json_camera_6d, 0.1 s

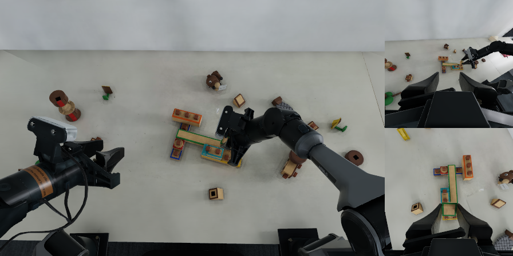R 98 36 772, -41 22 88, 35 -86 38, 30. L -159 41 512, 46 -29 84, 88 26 -40, 44. Camera 849, 0 -42 -91
{"right": {"position": [0.098, 0.036, 0.772], "rotation": [-0.840, -0.466, -0.277, 0.350, -0.857, 0.378], "gripper": 0.030}, "left": {"position": [-0.159, 0.041, 0.512], "rotation": [0.101, -0.923, -0.370, 0.881, 0.256, -0.398], "gripper": 0.044}}

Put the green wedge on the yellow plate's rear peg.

{"right": {"position": [0.131, 0.077, 0.798], "rotation": [-0.838, -0.424, -0.343, 0.275, -0.872, 0.406], "gripper": 0.000}, "left": {"position": [-0.159, 0.041, 0.512], "rotation": [0.101, -0.923, -0.370, 0.881, 0.256, -0.398], "gripper": 0.045}}
